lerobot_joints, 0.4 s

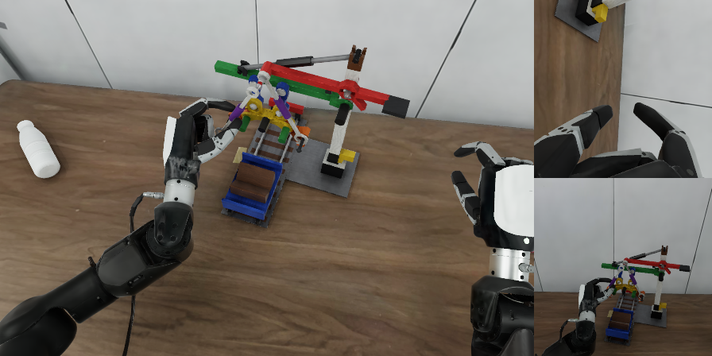R joints -12 -27 -1 -6 -52 5 -3, 529 -305 188, 75 26 -61, 62 6 79, 21, tips -8 134 177, -5 176 172, -12 129 110, -34 125 105, -51 127 109. L joints -36 20 -46 4 -36 11 54, 582 60 187, 45 -86 21, 82 50 28, 11, tips 50 141 167, 46 173 161, 41 132 105, 62 128 97, 78 128 96. Camera 170 -50 759, 46 6 -88, 12 -99 -1
{"right_j1.pos": -11.8, "right_j2.pos": -27.4, "right_j3.pos": -1.2, "right_j4.pos": -6.3, "right_j5.pos": -52.0, "right_j6.pos": 5.1, "right_j7.pos": -2.7, "right_grip.pos": 21, "right_thumb_x.pos": -8.2, "right_thumb_y.pos": 134.4, "right_thumb_z.pos": 177.2, "right_index_x.pos": -5.3, "right_index_y.pos": 176.4, "right_index_z.pos": 171.7, "right_middle_x.pos": -12.2, "right_middle_y.pos": 129.0, "right_middle_z.pos": 110.3, "right_ring_x.pos": -34.1, "right_ring_y.pos": 125.1, "right_ring_z.pos": 105.0, "right_little_x.pos": -50.8, "right_little_y.pos": 126.9, "right_little_z.pos": 108.9, "left_j1.pos": -36.1, "left_j2.pos": 20.0, "left_j3.pos": -46.0, "left_j4.pos": 4.4, "left_j5.pos": -36.2, "left_j6.pos": 11.1, "left_j7.pos": 53.9, "left_grip.pos": 11, "left_thumb_x.pos": 50.1, "left_thumb_y.pos": 140.9, "left_thumb_z.pos": 167.4, "left_index_x.pos": 46.2, "left_index_y.pos": 173.2, "left_index_z.pos": 161.4, "left_middle_x.pos": 40.7, "left_middle_y.pos": 131.8, "left_middle_z.pos": 105.3, "left_ring_x.pos": 62.2, "left_ring_y.pos": 128.3, "left_ring_z.pos": 97.1, "left_little_x.pos": 77.8, "left_little_y.pos": 127.9, "left_little_z.pos": 95.8}

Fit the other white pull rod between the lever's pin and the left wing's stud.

{"right_j1.pos": -11.8, "right_j2.pos": -27.4, "right_j3.pos": -1.2, "right_j4.pos": -6.3, "right_j5.pos": -52.0, "right_j6.pos": 5.1, "right_j7.pos": -2.7, "right_grip.pos": 25, "right_thumb_x.pos": -8.2, "right_thumb_y.pos": 134.6, "right_thumb_z.pos": 177.1, "right_index_x.pos": -5.2, "right_index_y.pos": 176.3, "right_index_z.pos": 171.6, "right_middle_x.pos": -12.2, "right_middle_y.pos": 129.0, "right_middle_z.pos": 110.3, "right_ring_x.pos": -34.1, "right_ring_y.pos": 125.1, "right_ring_z.pos": 105.0, "right_little_x.pos": -50.8, "right_little_y.pos": 126.9, "right_little_z.pos": 108.9, "left_j1.pos": -36.2, "left_j2.pos": 20.2, "left_j3.pos": -46.1, "left_j4.pos": 4.4, "left_j5.pos": -36.2, "left_j6.pos": 11.2, "left_j7.pos": 53.2, "left_grip.pos": 0, "left_thumb_x.pos": 50.2, "left_thumb_y.pos": 140.7, "left_thumb_z.pos": 167.5, "left_index_x.pos": 46.2, "left_index_y.pos": 173.2, "left_index_z.pos": 161.4, "left_middle_x.pos": 40.7, "left_middle_y.pos": 131.8, "left_middle_z.pos": 105.3, "left_ring_x.pos": 62.2, "left_ring_y.pos": 128.3, "left_ring_z.pos": 97.1, "left_little_x.pos": 77.8, "left_little_y.pos": 127.9, "left_little_z.pos": 95.8}
